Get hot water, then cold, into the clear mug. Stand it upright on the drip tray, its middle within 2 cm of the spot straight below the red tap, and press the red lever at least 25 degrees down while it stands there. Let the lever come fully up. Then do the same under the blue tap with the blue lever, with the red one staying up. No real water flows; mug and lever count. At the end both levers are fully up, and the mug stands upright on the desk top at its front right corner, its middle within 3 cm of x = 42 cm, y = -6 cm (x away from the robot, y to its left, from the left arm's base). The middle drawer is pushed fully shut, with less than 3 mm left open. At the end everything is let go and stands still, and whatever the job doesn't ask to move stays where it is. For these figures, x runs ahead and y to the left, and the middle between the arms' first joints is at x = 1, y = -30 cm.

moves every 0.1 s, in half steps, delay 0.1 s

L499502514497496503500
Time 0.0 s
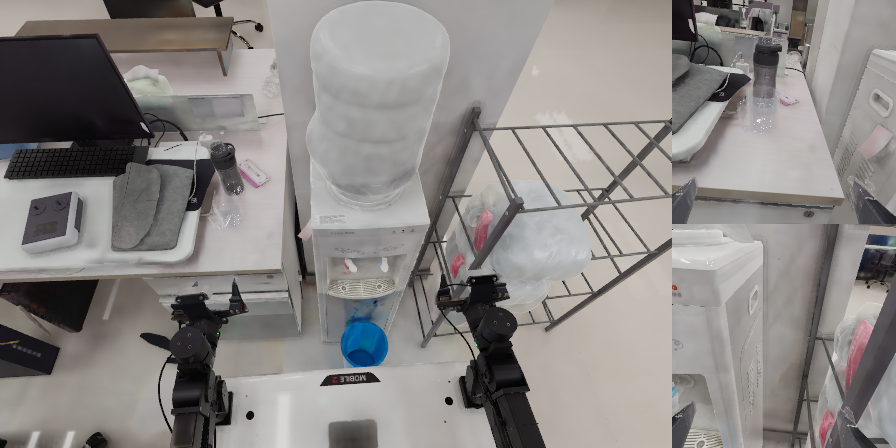C556 R578702354491518598600498510088 L429696344494511599599491507088

L500506530496492504500
L497502559494484508500
L495498583494476514500
L497494598500468511500
L500494600504462507500
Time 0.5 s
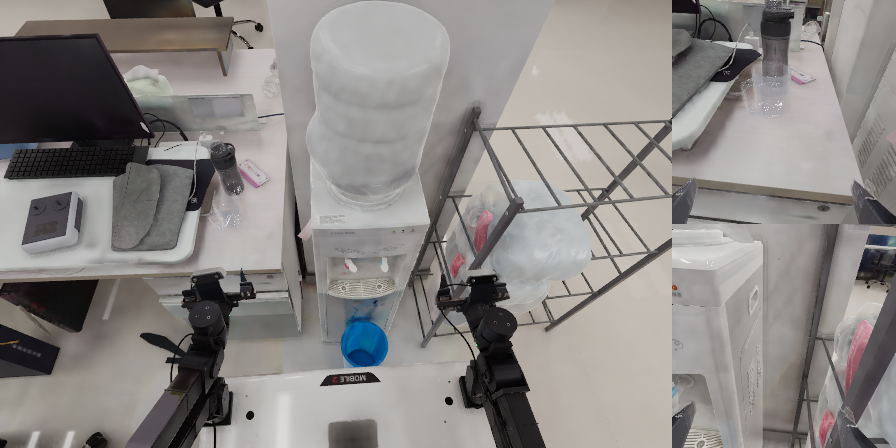C556 R578702354491518598600498510088 L430703356484525595599499517088

L505504594506456500500
L508514588506454497500
L506522584504454496500
L506526581503456494500
L502530577502456496500
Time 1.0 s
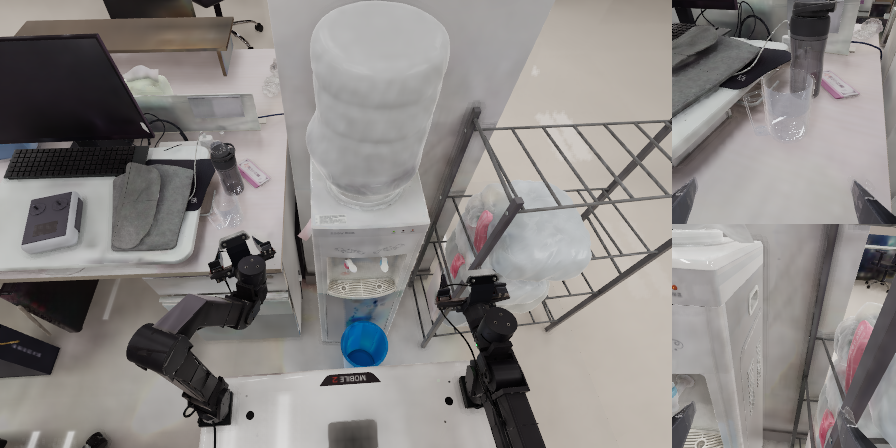C556 R578702354491518598600498510088 L433708377456526586590503544088

L497534571497456497500
L493534566496456496500
L487532563497456497500
L483532559496456498500
L479532557496456498500
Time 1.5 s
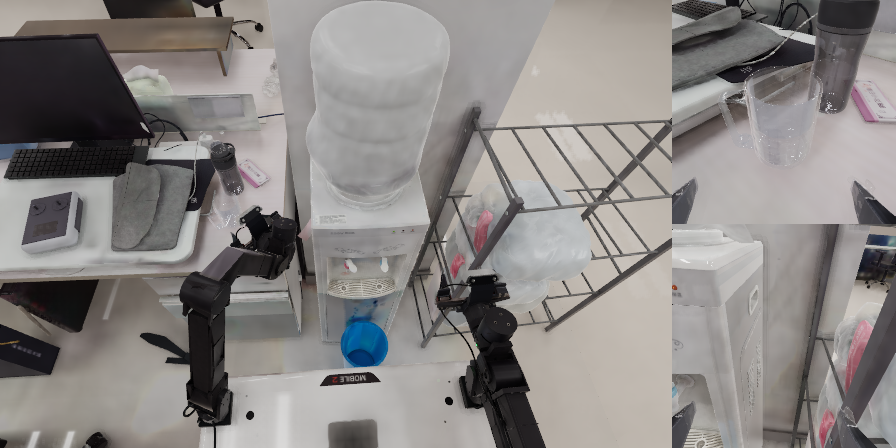C556 R578702354491518598600498510088 L433717399429528564567501574088

L483524540496464498500
L485518525496472501500
L490506507497482503500
L493500495498492504500
L493494493
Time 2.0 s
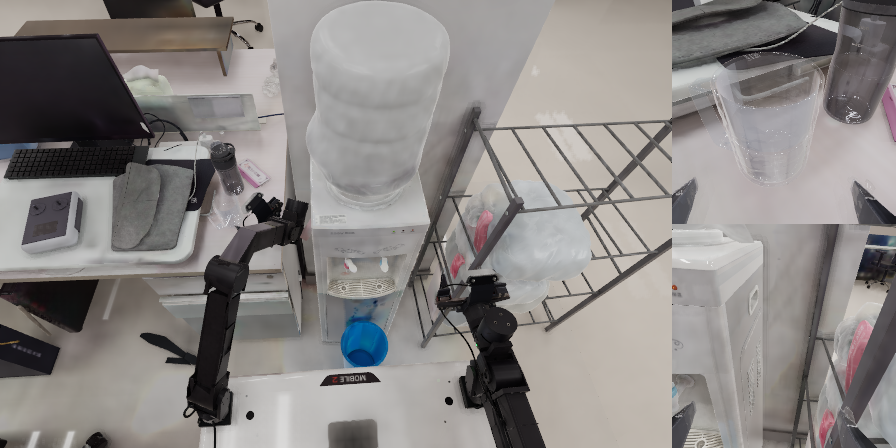C556 R578702354491518598600498510088 L431723408418531547550502586088

L496492496
L496492496
L496492496
L497494497
L497496497
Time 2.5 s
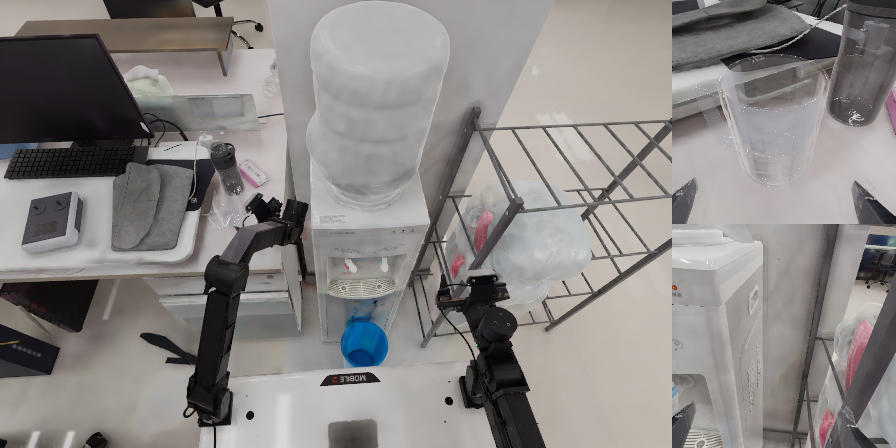C556 R578702354491518598600498510088 L430722408417530547549502587088

L499496499
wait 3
L484500509501496499500
L471504519501492499500
L458512528501492499500
L449524528
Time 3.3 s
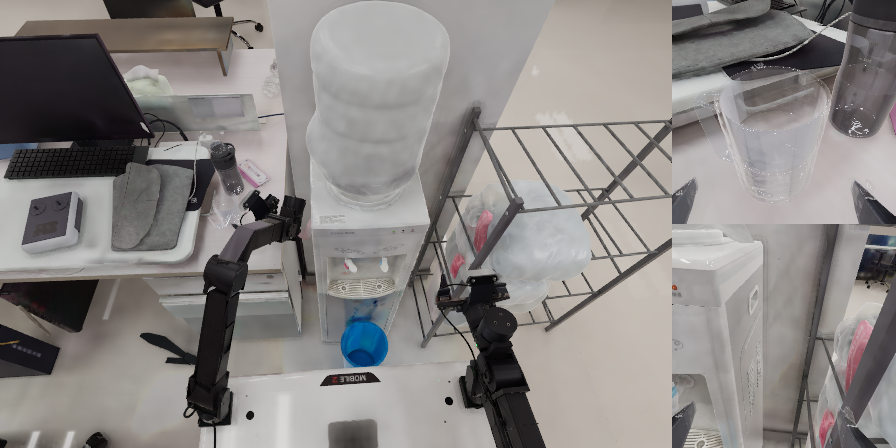C556 R578702354491518598600498510088 L428721409416529545548501588088

L451524529
L455522533
L471520527
L481520520
L494512514
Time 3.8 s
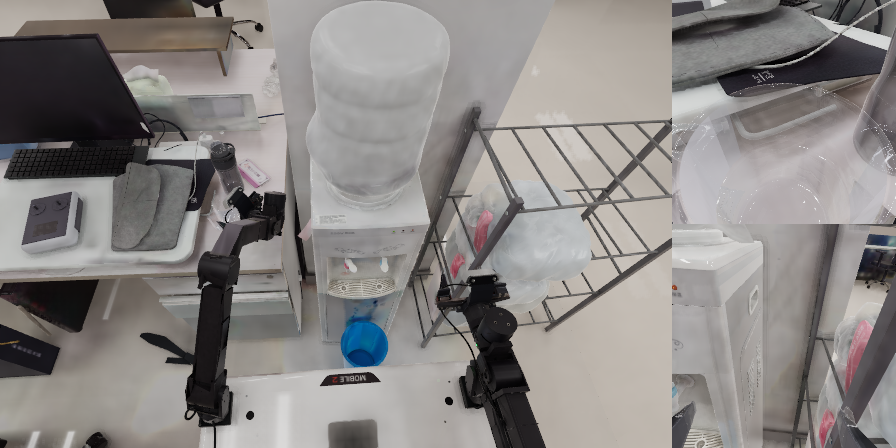C556 R578702354491518598600498510088 L415725414414529541544503590088

L501510510
L505508509500502497474
L505508509500502497474
L504510504500502497486
L504510504500502497489
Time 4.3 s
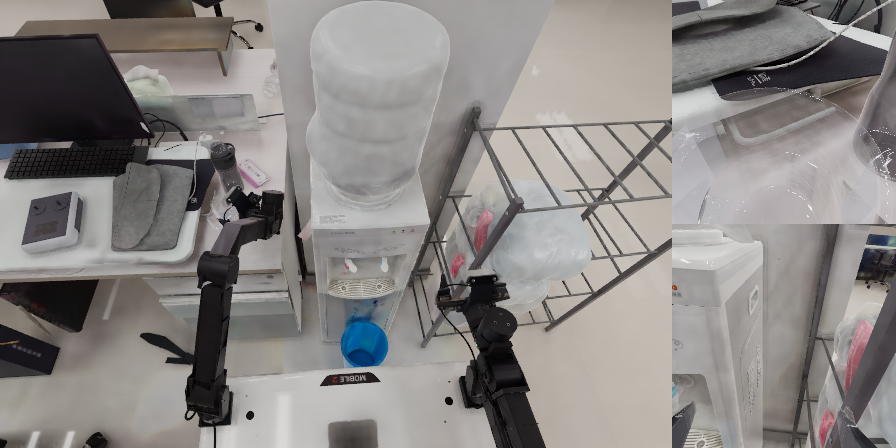C556 R578702354491518598600498510088 L414725415414529541544503590074

L504510504500502497489
L504508504500502497489
L503508503
L504508502
L501508501
L501506501
L501506501
L501506501
L501506501
L501506501
L504488499
L507472496
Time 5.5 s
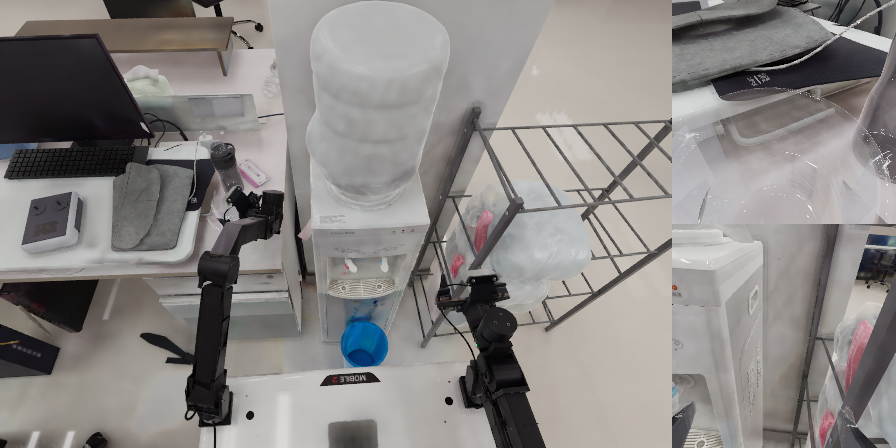C556 R578702354491518598600498510088 L414725415414529541544502590074

L528466474497514500490
L544460454499522501490
L563460439503528506490
L568462432507532505490
L568462429508532506490
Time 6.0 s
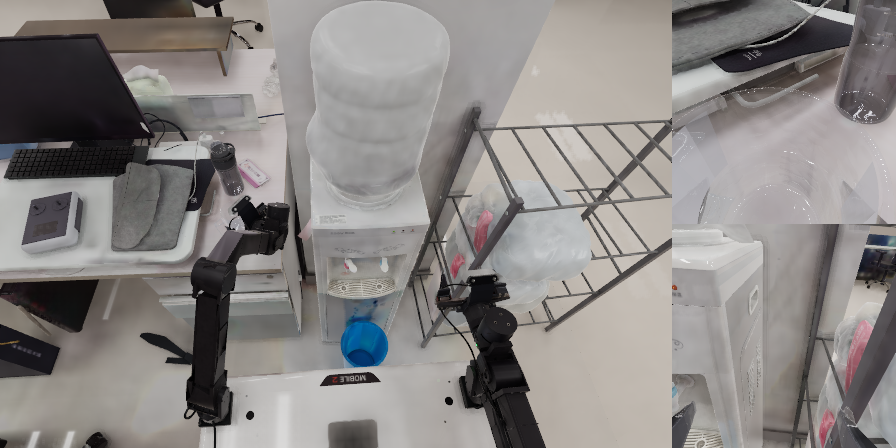C556 R578702354491518598600498510088 L425725405425535556561504579074

L568460432510532505490
L567462431511532506490
L567466431510534505490
L567468431510532505490
L568468432511532503490
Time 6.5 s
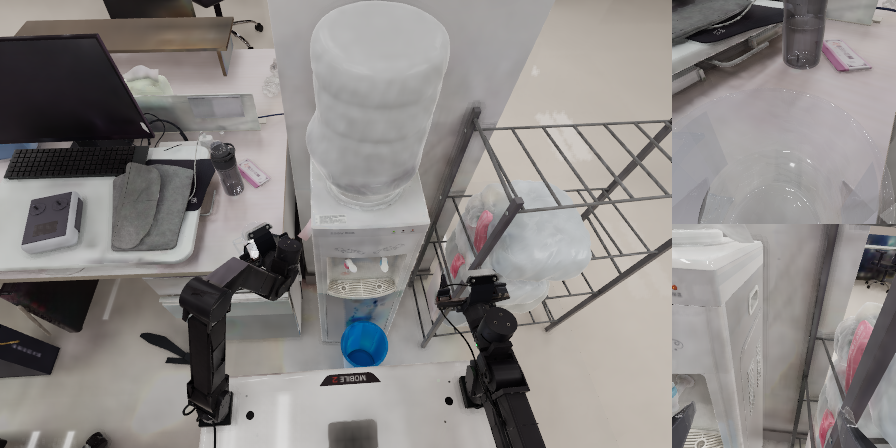C556 R578702354491518598600498510088 L444724387448535578584503555074

L568470429510532502490
L568470429510532502490
R486502502496496498460 L571480432510528502490
R473506506493492498460 L572488434510526502490
R443506515493482498460 L572510445508512500490
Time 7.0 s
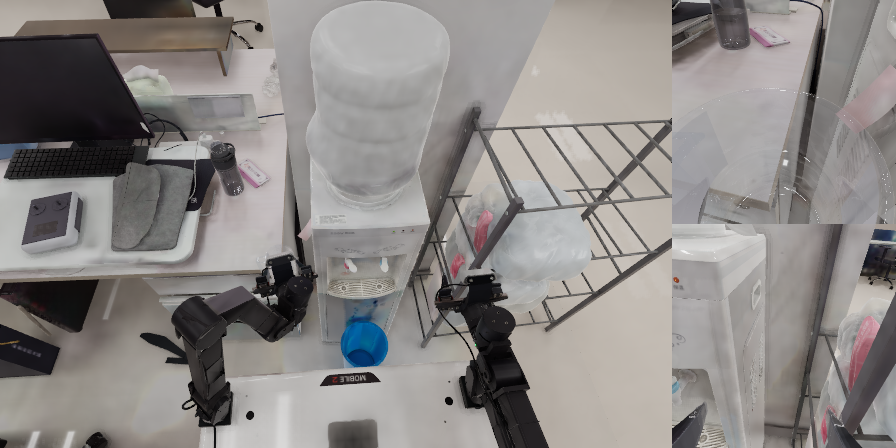C556 R576704354489521597599497512064 L464723369476534591597502524074

R420504519496476501460 L568528459510498502490
R403502524499470501468 L561548474508486500490
R395500528499470501485 L556556487510478499490
R390498531498468504500 L550562495510476502490
R387496531498468504500 L544564498510478502490
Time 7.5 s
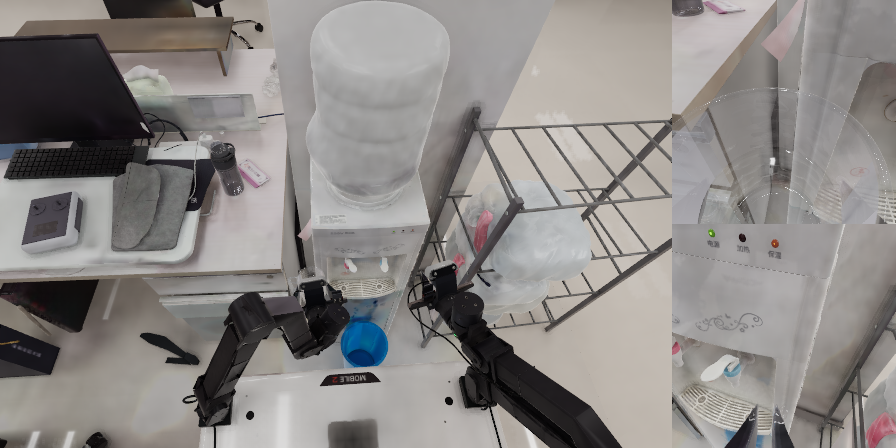C556 R555711358468534588594497535009 L485738361481534592598502520074

R391500527500470506500 L539562504510482502490
R393504522500472506500 L539560507511486503490
R399510520501478504500 L543556512510490505490
R401512520504480504500 L546552515511492506490
R411512519504484504500 L550528525513500505490
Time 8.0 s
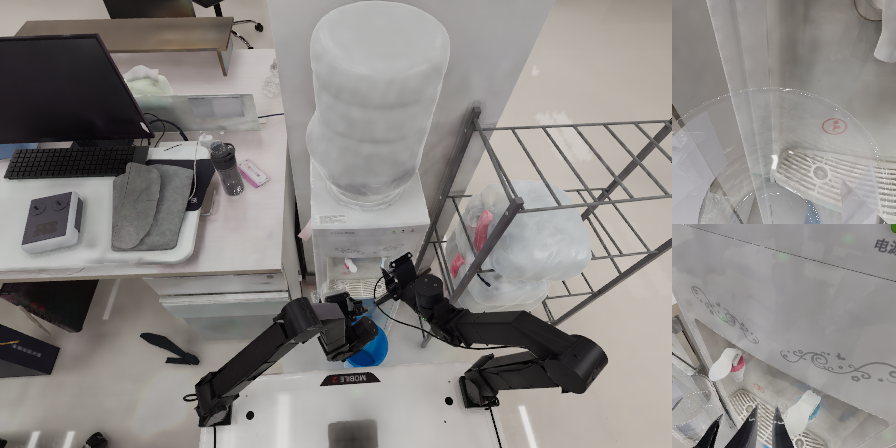C556 R530716363449538577583500555009 L499760361477535591597501524074

R417510516504484504500 L554508532511508506490
R440506512504488504500 L547488533511510503490
R460502507504492504500 L536482527508508503490
R479496503503496503500 L511480517508500506490
R489492500 L498478510507496505490
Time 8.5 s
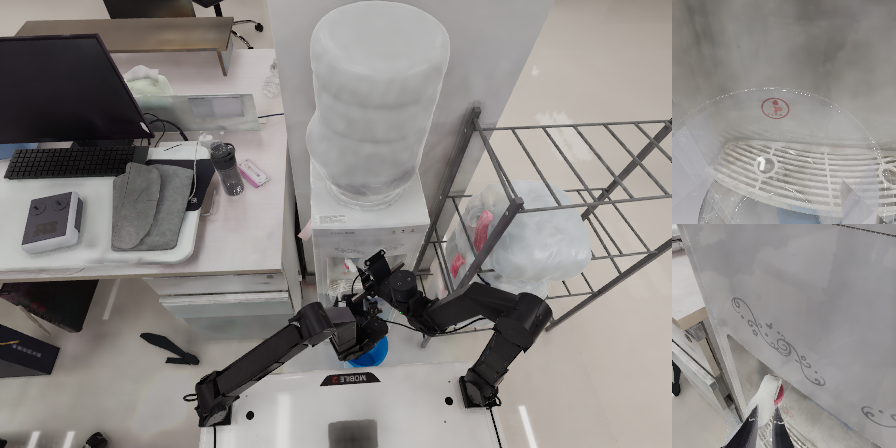C556 R516720366442537573578500562009 L511766366486534593599501515074

R494492500 L490478507508492503490
R496494498 L490478507508492503490
R497496500 L490478507508492503490
R497496500 L490478507508492503490
R497496500 L491480505507492502490
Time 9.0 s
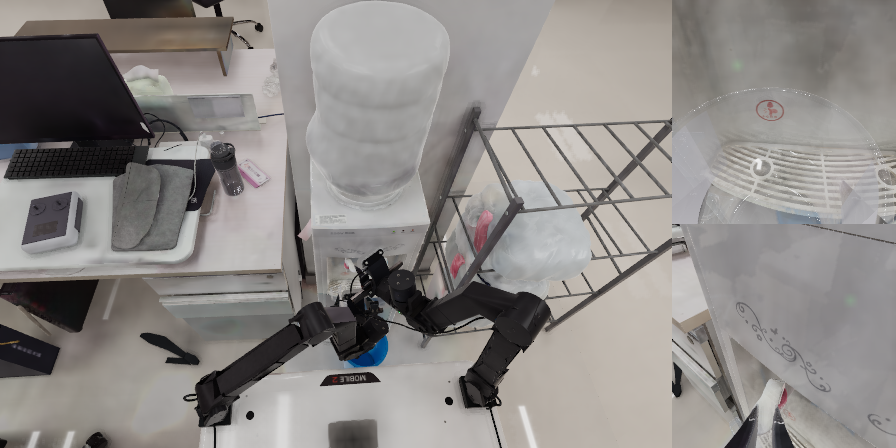C556 R515720366441536572578500563009 L511766367486533593599502514074

R497496500 L496486504504494502490
L498490504
L500494503
hold
hold
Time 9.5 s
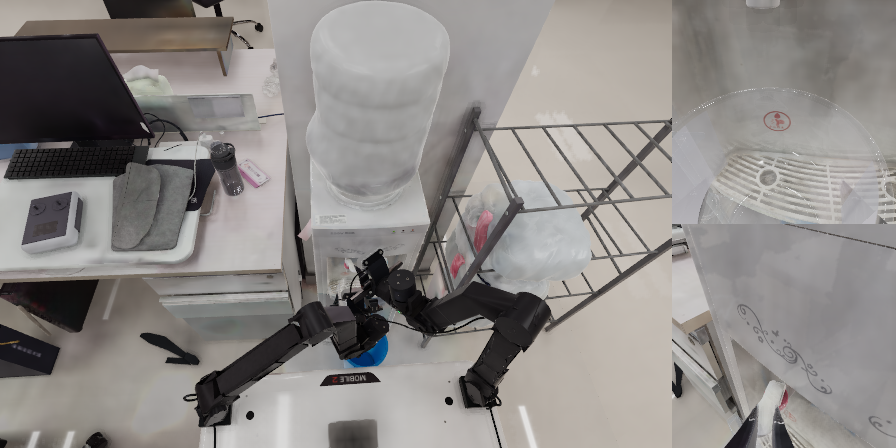C556 R514720366441536572578501563009 L510764367483530594599502517074

hold
R497504500 L499500514
R494508500 L500500527500496500490
R494512500 L500506535
R496512501 L499516534499496501490
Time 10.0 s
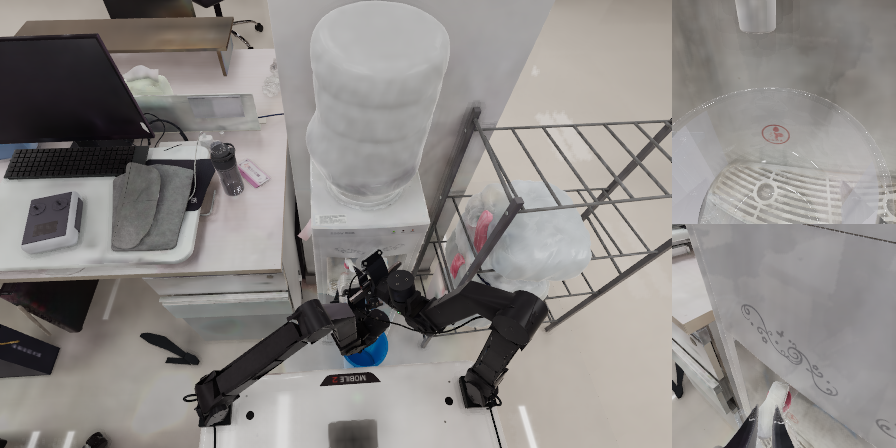C556 R513720366440536572577501564009 L511762371481529594598501519074

R497506503 L499528520
L501530507
R503504503 L503528500
R504504502 L503524500
R504504502 L503516500499504499514
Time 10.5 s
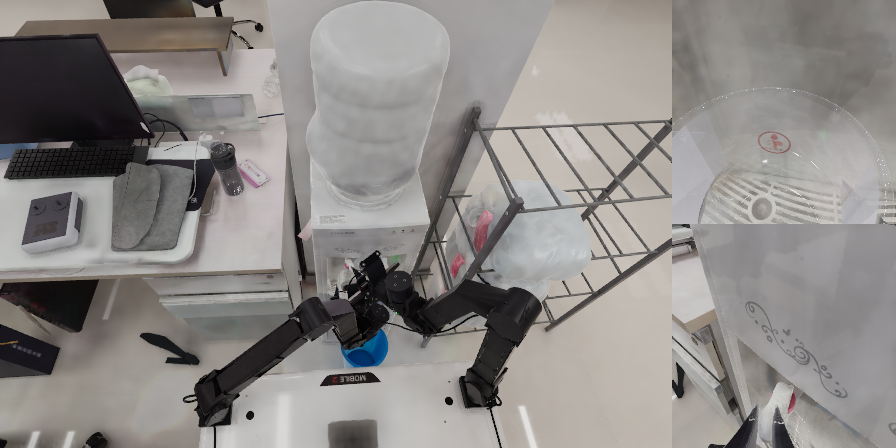C556 R513721366440536572577501564009 L510766375478529593598503522074

R503502500 L501512499499504499511
L503510497499504499506
L502514496
L503514497
L500514497
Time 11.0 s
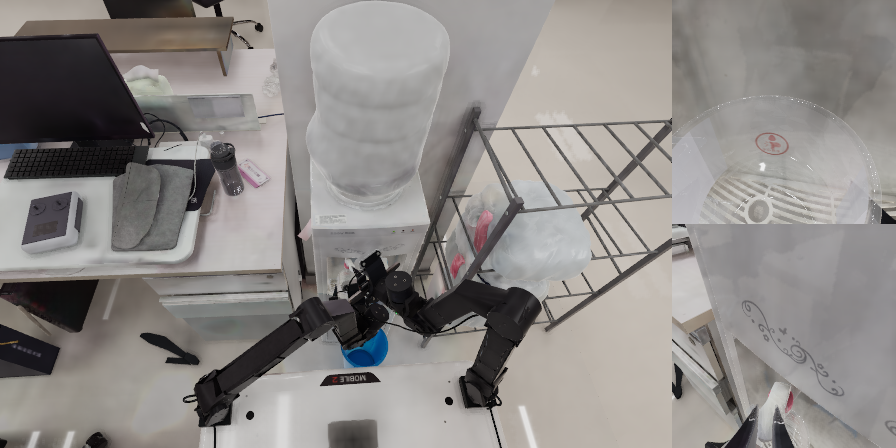C556 R513721366441536572577501563009 L510766375479529593598501522084

L501510499
L501506499
L501504499
hold
hold
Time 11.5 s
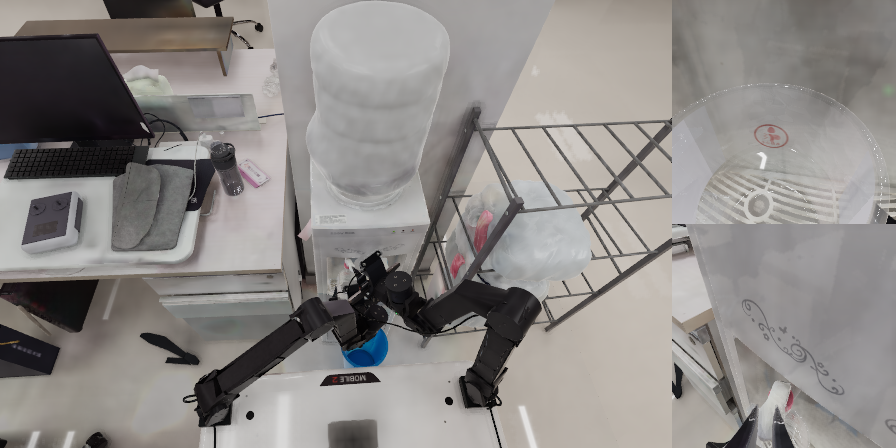C556 R513721366441536572577501563009 L510767375480530593598502520084

hold
R501514499
R503528497499500499500
R505534493493500493500
R507536490489500488500
R510542488486500485500
